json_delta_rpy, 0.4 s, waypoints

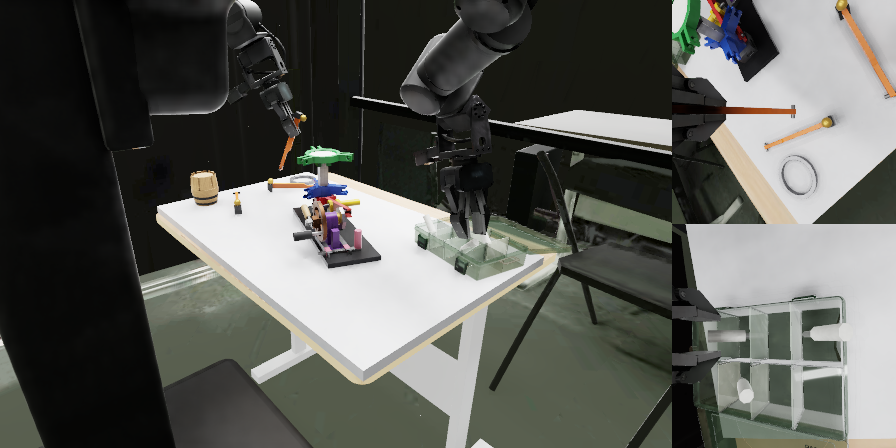R 386 -291 75, -7 -29 -95, 98 -22 0, 31. L 363 258 183, 26 -34 -91, 78 62 -1, 8. Camera -279 -695 402, 59 71 -40, 77 -64 0

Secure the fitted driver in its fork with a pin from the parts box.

{"right": {"position": {"x": 1.0, "y": 0.1, "z": -4.6}, "rotation": {"roll": 0.5, "pitch": 0.1, "yaw": 0.5}, "grip": 0.30}, "left": {"position": {"x": 37.7, "y": -20.3, "z": 2.3}, "rotation": {"roll": -2.0, "pitch": -1.9, "yaw": 0.0}, "grip": 0.00}}
